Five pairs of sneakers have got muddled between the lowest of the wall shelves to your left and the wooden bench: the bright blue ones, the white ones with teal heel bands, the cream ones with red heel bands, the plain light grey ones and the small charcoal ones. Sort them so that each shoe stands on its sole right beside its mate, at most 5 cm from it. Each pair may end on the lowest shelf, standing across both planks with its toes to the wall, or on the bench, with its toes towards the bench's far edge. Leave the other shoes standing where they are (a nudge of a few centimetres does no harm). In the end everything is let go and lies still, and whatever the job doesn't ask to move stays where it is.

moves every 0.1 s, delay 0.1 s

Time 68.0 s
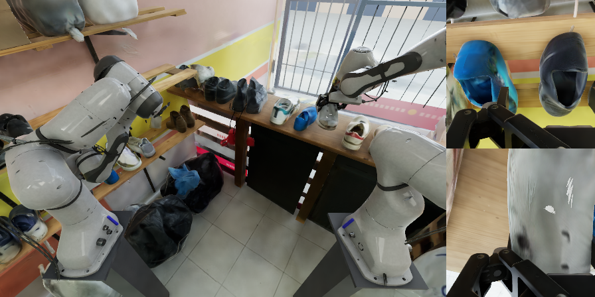C543 R629655480497597523401493516075e659538365 L317704407470587540428507431088e422571396

R485483473498484497490 L532481508499507501500
R485484473497484497490 L533480509499508501500
R485485472497484497490 L535480510499508501500
R485485472497484497490 L536480510499508501500
R485486472497484497490 L537480510499508501500e517470463
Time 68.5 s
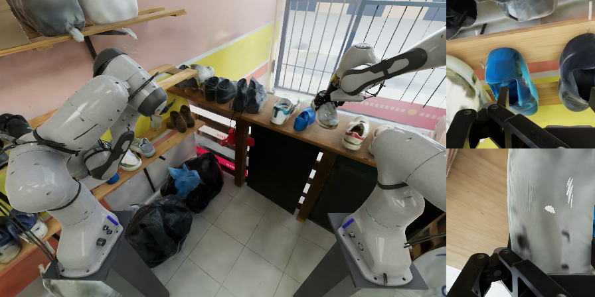C543 R622650476493597523400493498075e660536361 L328698410473587541422505438088e430564386

R485486471497483497490 L538479511499509501500e516471461
R484487471497482497490 L539479511499509502500
R482488471497481497490 L541479511499509502500
R480490471497480497490 L542479511499509501500
R477491471497480498490 L543479512500509501500
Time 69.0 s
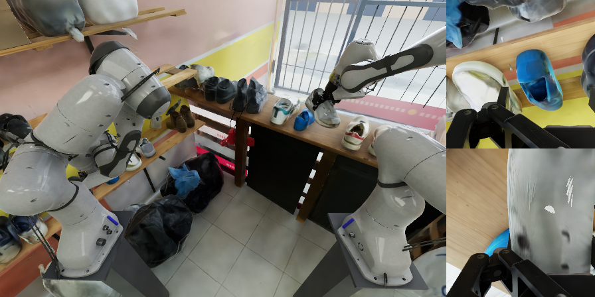C543 R616646472490597522402495479075e660535357 L342692414475587543415501448088e437556372

R474493471497479498490 L544479512500510501500e506474455
R472494471497477499490 L544479512500510501500e505476454
R470496471496476499490e508502492 L545478512499511501500
R467497471496475500490 L546478512499511501500
R465498471496474501490 L546479512499510501500e499479456
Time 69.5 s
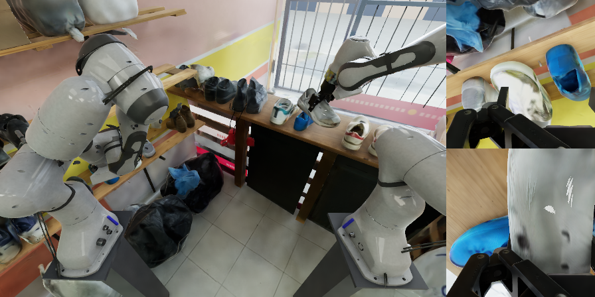C543 R607643467488597519411497455075e661535356 L358685418479586547408499461088e440549355

R463498471497472501490 L547479512499510501500e497481457
R462500471497471501490 L547479512500510501500
R460501472497471500490 L547479512500510501500
R458503473497470500490 L547479513501509500500
R456504473497470499490 L548479513501509500500
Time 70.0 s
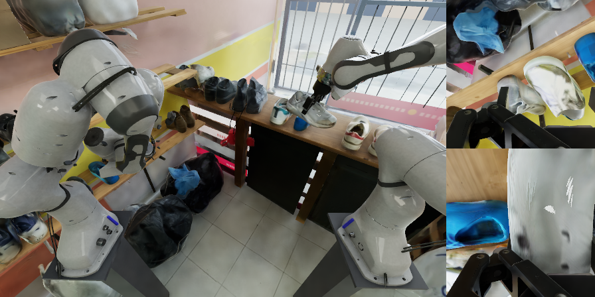C543 R594642461482597513429496430075e663538358 L374679421484585550403496476088e440544340

R456504474497469499490 L549479514501509500500e490486468
R457504475498469498490 L550478515501510500500e490488469
R458505477498469498490 L551478515502510500500
R459505478498469498490 L551478514503511500500
R459506479498469498490 L551478513503511500500
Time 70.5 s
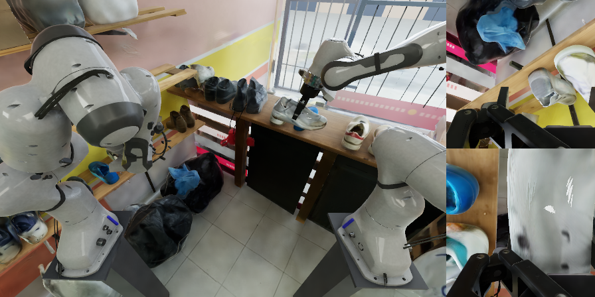C543 R578644455480598506456496410075e663542365 L391673424491584553401496491088e437540328

R460507480499469499490 L551478513503511500500
R460509481499470499490 L552478512503511499500
R460510481498470498490 L552478512504511499500
R460511482498470498490 L552478510504512499500e490496475
R460510482499469498490 L553478509505513499500
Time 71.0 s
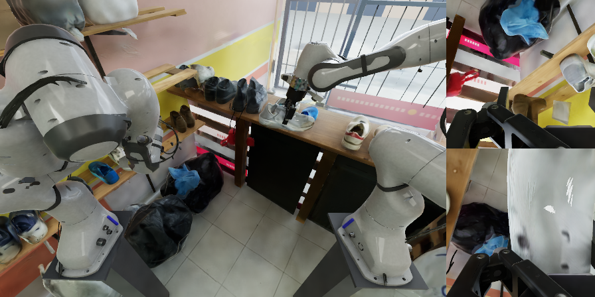C543 R563647450481598499488497401075e659546374 L408668425501582557400496506088e434539318

R460510483499469498490 L553478508505513498500
R460509482499469498490 L554478507506513497500
R461509483499470498490 L554478507506514497500
R462508483499470498490 L554478508507514497500
R464508484499472499490 L554478508507515497500e497511471
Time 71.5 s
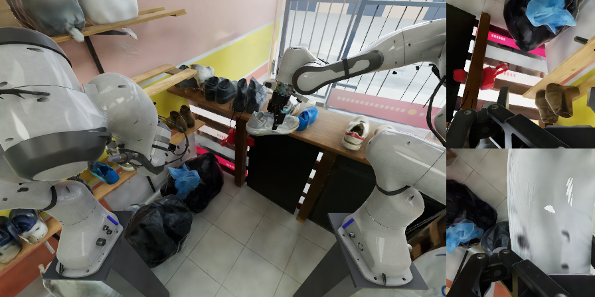C543 R547651445484598493522497403075e652551384 L426663424513579560403499522088e431538309

R467507485499473499490 L554477509507515497500e498512473
R470506487499475499490 L554476509507515497500
R473505488499476499490 L554475508506515497500
R475503488500478499490 L555474507505515497500
R476503489500479499490 L555473507504515497500
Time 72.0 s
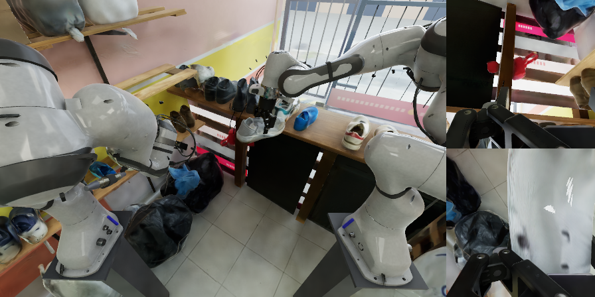C543 R535654442487599489547497412075e644555391 L443657423527575560408502539088e428540301

R479502489500481499490 L555473506504514497500
R480501489499482499490 L555473505503514497500e493495498
R482500490499483499490 L556473503502514498500
R484500491500483499490 L556472502501514498500
R485499492500484499490 L556471501500513498500
